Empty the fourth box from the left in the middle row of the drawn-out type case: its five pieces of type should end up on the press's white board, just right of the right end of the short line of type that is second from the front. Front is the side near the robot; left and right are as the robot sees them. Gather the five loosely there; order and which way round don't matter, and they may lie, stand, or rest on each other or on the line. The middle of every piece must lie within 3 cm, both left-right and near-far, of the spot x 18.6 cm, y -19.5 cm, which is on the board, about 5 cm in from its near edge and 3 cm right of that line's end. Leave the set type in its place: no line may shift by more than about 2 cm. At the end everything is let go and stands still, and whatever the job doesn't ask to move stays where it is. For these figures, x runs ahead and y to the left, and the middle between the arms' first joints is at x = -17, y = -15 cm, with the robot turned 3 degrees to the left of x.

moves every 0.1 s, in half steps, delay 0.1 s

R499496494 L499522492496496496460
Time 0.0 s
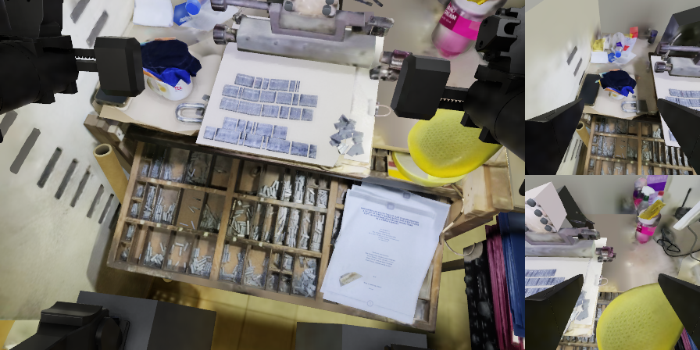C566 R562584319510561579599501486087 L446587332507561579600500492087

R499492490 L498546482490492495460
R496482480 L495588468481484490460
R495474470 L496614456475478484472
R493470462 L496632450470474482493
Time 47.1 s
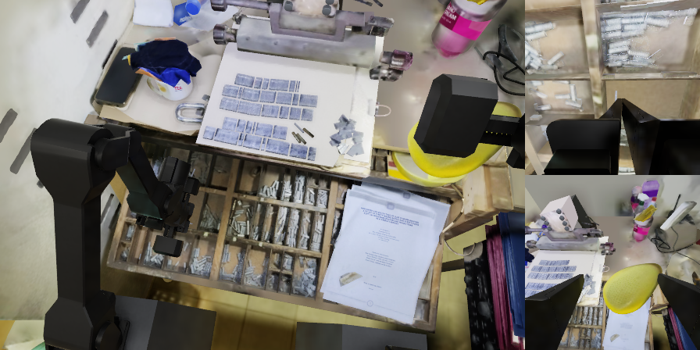C566 R559571301510560579599501486086 L453708308501599514523486596000

L498496498
hold
hold
hold
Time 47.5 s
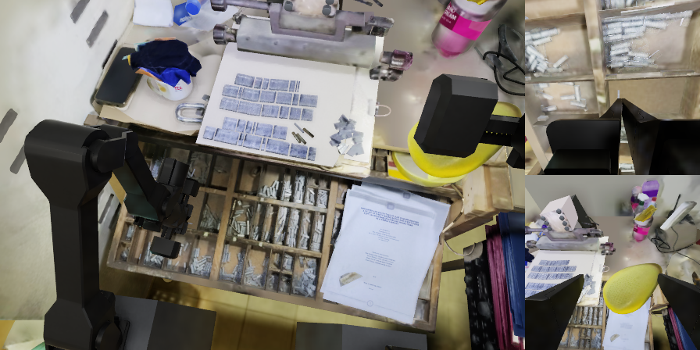C566 R559571301510560579599501486086 L453707308501599514526486596000

L500504500498496500514
L502508498496492500510
L502514502496494500509
L500516504498496500495
L501516506
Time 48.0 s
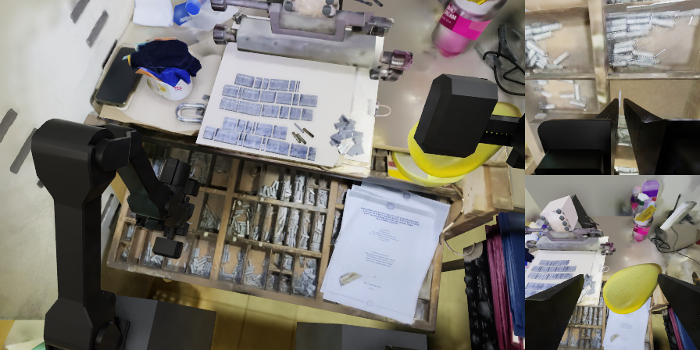C566 R559571301510560579599501486086 L453709308500599512522488597008

L500518504
L500514504
L500512502
L500506502
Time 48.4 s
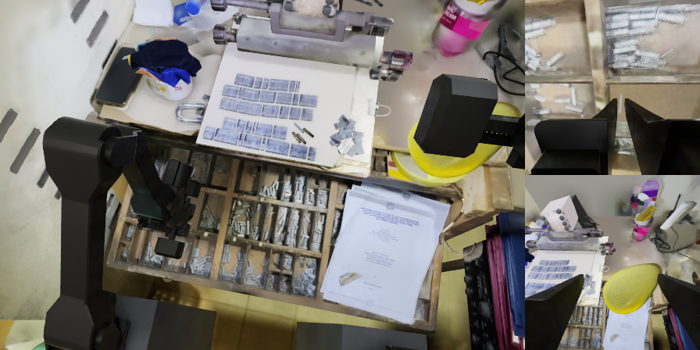C566 R559571301510560579599501486086 L453712308500599512522488597009

hold
hold
hold
hold
L500498502
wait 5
L500500500500500500491
L500500500500500500491
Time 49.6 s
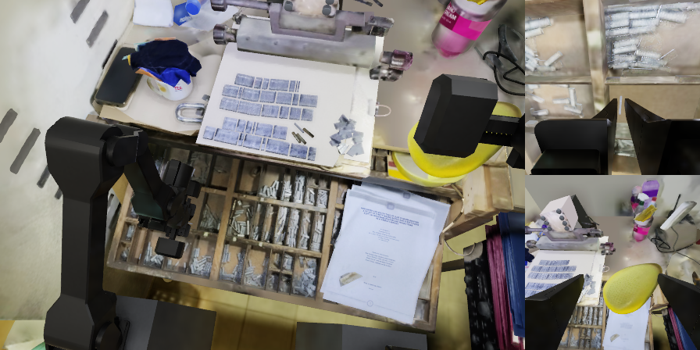C566 R559571301510560579599501486086 L453712308500599512522489597005

hold
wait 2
L500496498
L500492498
L500476496
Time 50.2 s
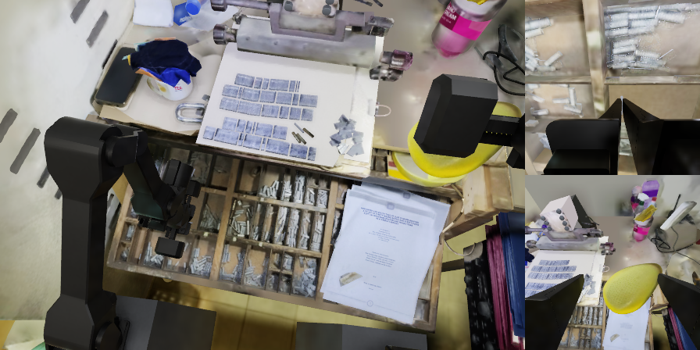C566 R559571301510560579599501486086 L453712308500599512522488597000

L499462494
L499454492
L497454490
L499472494
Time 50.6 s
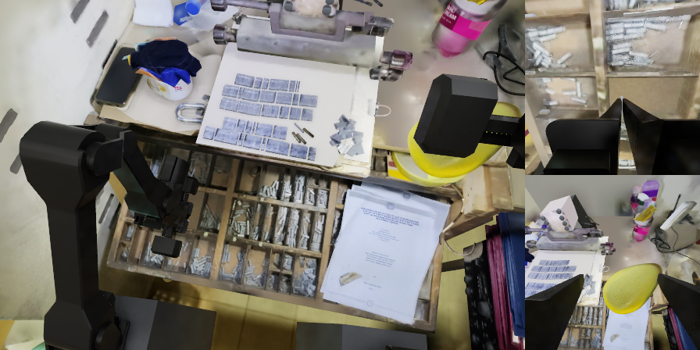C566 R559571301510560579599501486086 L453705307500599512522488597000

L500492496
hold
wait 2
L500476498
L500454498
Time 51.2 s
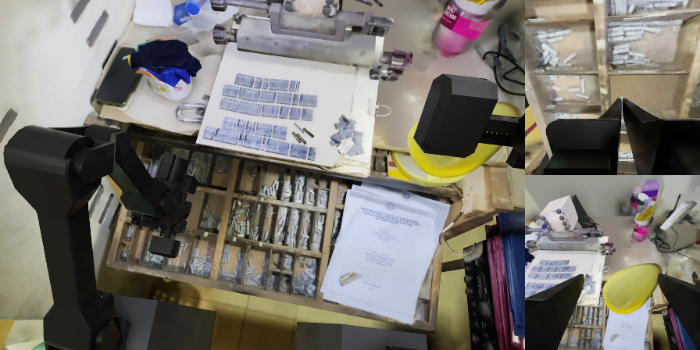C566 R559571301510560579599501486086 L453701307500599512522488597000

L496416494
L495388492500502500500
L489370487500514502500
L485364487500526504500
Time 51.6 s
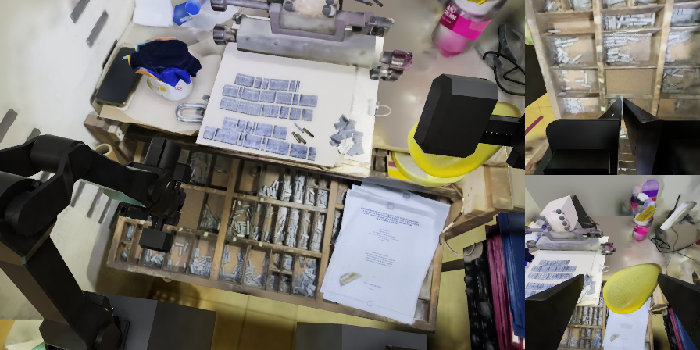C566 R559571301510560579599501486086 L452684307500599513523488597000

L483362489500530504500
L483364489500528504500
L493364491502528504500
L503360494502530504500
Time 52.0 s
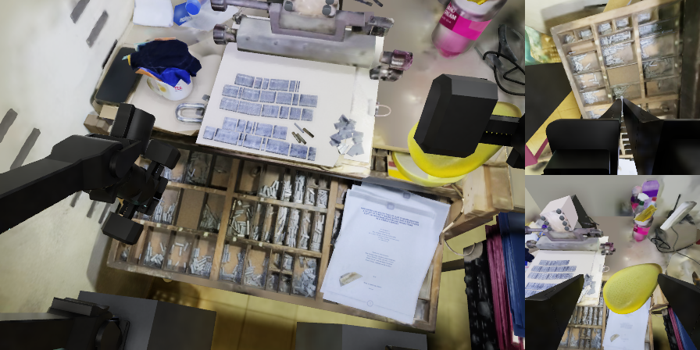C566 R559571301510560579599501486086 L449656305500599513541488590000

L528364498504528500500
L544370500508524495500
L573384508511522493500
L591398512513520491500
